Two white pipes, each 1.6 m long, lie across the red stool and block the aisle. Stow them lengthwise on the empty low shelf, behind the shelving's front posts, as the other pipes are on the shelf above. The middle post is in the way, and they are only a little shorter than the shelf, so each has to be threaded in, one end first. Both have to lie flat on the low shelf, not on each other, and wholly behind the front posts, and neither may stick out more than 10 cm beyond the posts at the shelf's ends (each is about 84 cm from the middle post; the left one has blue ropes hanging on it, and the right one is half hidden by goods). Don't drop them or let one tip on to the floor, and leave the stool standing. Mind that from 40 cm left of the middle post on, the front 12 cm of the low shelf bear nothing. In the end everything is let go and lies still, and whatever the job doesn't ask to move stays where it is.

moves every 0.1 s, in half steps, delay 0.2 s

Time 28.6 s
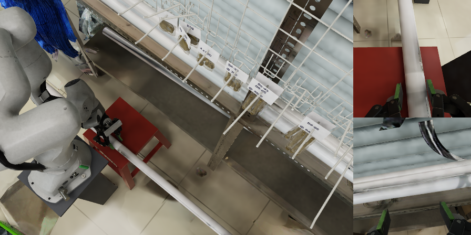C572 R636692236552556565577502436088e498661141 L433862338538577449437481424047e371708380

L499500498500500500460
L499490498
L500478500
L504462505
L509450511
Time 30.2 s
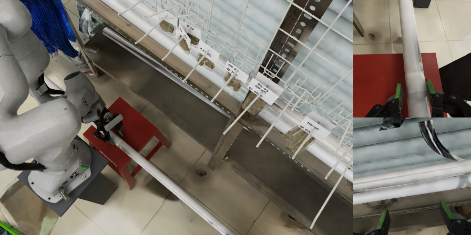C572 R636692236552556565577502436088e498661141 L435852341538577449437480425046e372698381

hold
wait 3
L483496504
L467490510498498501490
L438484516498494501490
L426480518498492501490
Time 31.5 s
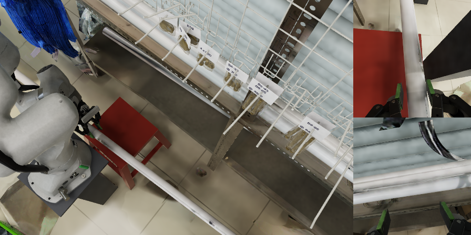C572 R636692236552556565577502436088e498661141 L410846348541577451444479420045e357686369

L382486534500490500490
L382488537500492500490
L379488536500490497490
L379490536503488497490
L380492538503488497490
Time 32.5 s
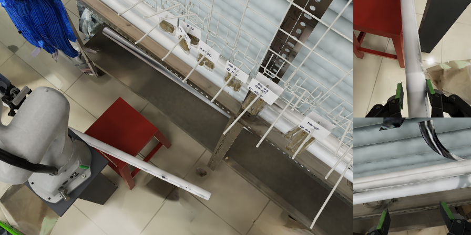C572 R636692236552556565577502436088e498661141 L347840367552578466462485409045e337681343

L449502554513490494490
L479502549512492495490e483532470
L491502539513490497490e481528459
L518504537513490497490
L533504543513490497490
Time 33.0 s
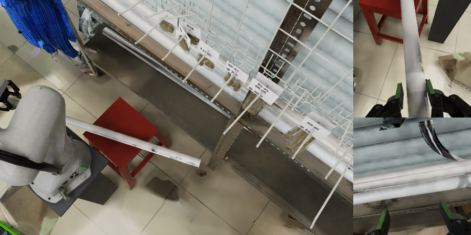C572 R636692236552556565577502436088e498661141 L332840378558579480471497404045e332689335

L561502548512494498490
L568502540509492498490e493508480
L590502523509494498490e491504471
L608500519510496499490
L627502511510498499490
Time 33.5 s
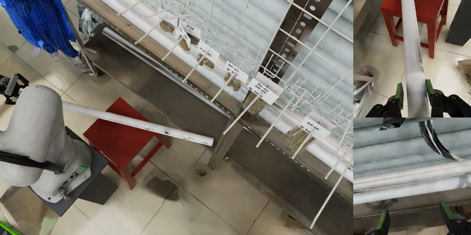C572 R636692236552556565577502436088e498661141 L345840388562578494479509403044e329691329

L627502508507500502490
L625502502506502500490
L624502498506502500490
L625502497506502500490
L625504497507502502490
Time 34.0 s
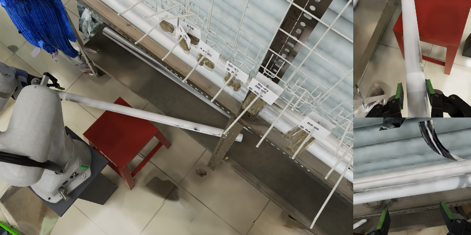C572 R636692236552556565577502436088e498661141 L374840390564577499479516404044e329691328

L627504495507504502490
L627504495506506500490
L625504497504506499490
L624506498503506500490
L625506497504506502490
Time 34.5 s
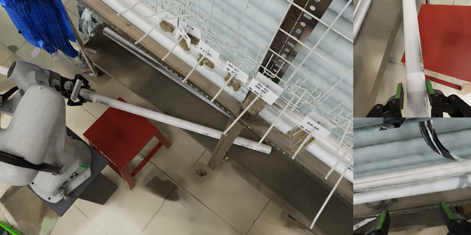C572 R636692236552556565577502436088e498661141 L411840387565576500474522406044e334694341

L628504497504508502490
L630506495504508502490
L628508494503508500490
L627508492503510500490
L626508491503512500490
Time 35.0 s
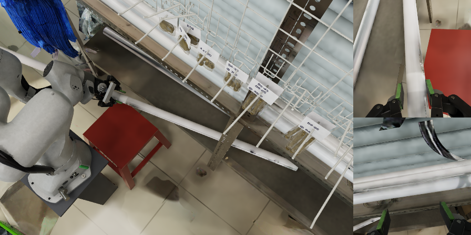C572 R636692236552556565577502436088e498661141 L441840385565576497467525409044e345701360

L626512488503512500490
L628516484503512500490
L615524481503512500490
L602528482501514502490
L579530486500512500490
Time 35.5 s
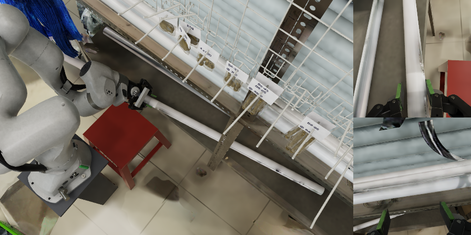C572 R636692236552556565577502436088e498661141 L477842380565575491456527415044e372709380

L564532486500510500490
L541534489498504501490
L529534491497502503490
L516528497495500504490
L510526499495500504490
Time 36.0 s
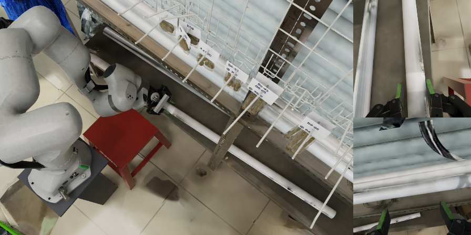C572 R636692236552556565577502436088e498661141 L494849376563576484448526419044e389716385

L504522499495500504490
L503522497495500504490
L504516499
L503508500
L503504500
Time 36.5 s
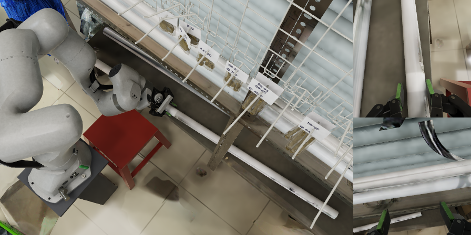C572 R636692236552556565577502436088e498661141 L495854375561577481447521418044e394718386

hold
hold
hold
L502502499500500500534
L500500500500500500534
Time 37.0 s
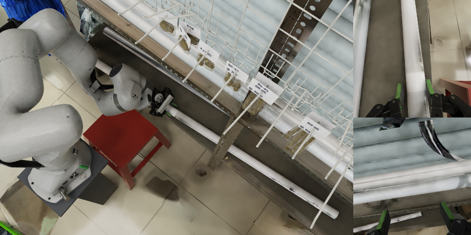C572 R636692236552556565577502436088e498661141 L495855375561577480447521418044e394719386

L500500500500500500534
L499502498500500500525
L485502507503500503516
L474502516505500506507
L455502527509502511500
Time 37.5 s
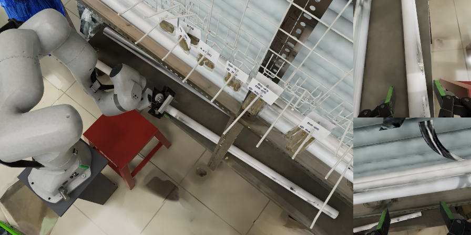C572 R636692236552556565577502436088e498661141 L495855376561577481447521418074e394718386

L446502532510500512500
L428502545514498517500
L418502551515496518500
L405502561517496523500
L401502565517494523500
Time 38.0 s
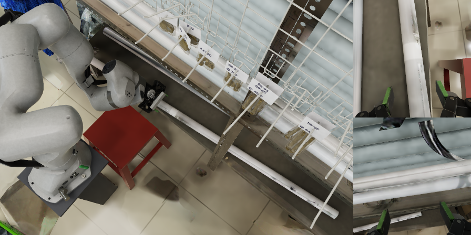C572 R636692236552556565577502436088e498661141 L481856385552585489445524420077e396711387

L396504569518492524500
L396506566517492523500
L398508568517492523500
L397510571515494524500e535480502
L402510567514494522500e538486502
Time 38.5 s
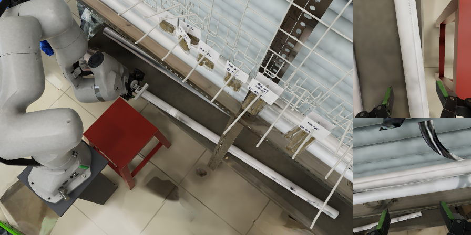C572 R636692236552556565577502436088e498661141 L458856401536593505445525420077e399701388

L409508563512494521500
L424508553511494517500
L431508545507494515500
L450508534505496512500
L462508527503498510500
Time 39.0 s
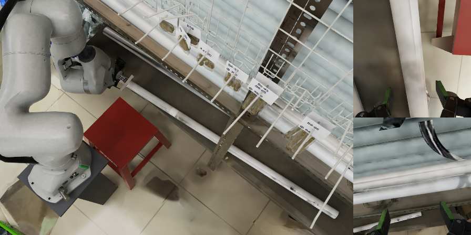C572 R636692236552556565577502436088e498661141 L431858419517597519445525420077e406698388

L482506510
L494504502
hold
hold
hold
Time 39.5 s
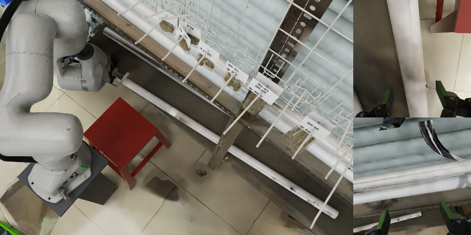C572 R636692236552556565577502436088e498661141 L425859424511597521445524420077e408698388

hold
L500500500500500500460
L500500500500500500460
L499500498500500500460
L497500500500500500460
L499500498500500500460
L499500498499500498460
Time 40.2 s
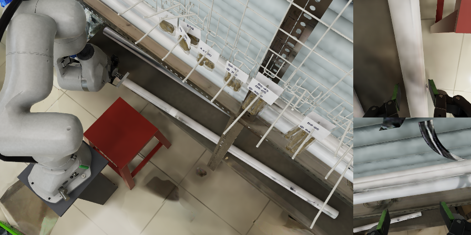C572 R636692236552556565577502436088e498661141 L425859424511597521445524420054e408698388

L499500498499500498460
L499500498500500500460
L500484494
L501468492502500499490
L511460488502500496490e492464496
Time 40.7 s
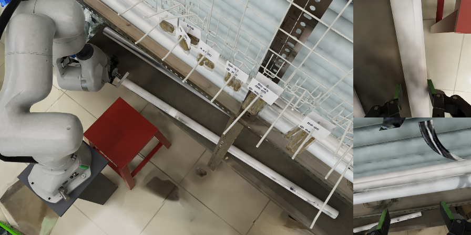C572 R636692236552556565577502436088e498661141 L425859424511597521445524420048e407698388

L518464487500502494490
L534478479498502491490
L543486474495502491490
L562490461493502488490
L569490455490502485490
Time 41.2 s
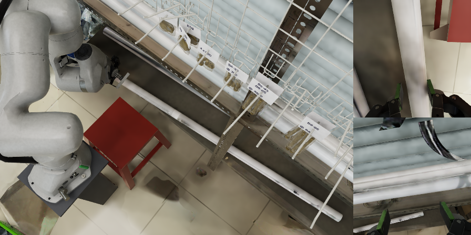C572 R636692236552556565577502436088e498661141 L429853419515597520445525420046e406692388

L584490448489504481490
L589492444489504478490
L593496443489504478490
L594496441490504479490
L596496443489504481490
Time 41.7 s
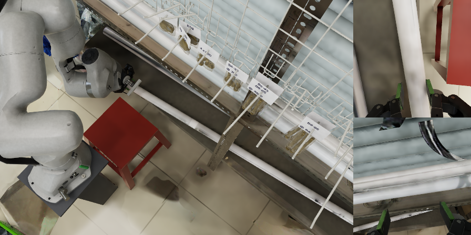C572 R636692236552556565577502436088e498661141 L449852405530595509446525420044e403694388

L594494441489504481490
L594494441489504481490
L592494441489504481490
L584496448490504482490
L576496454491504484490
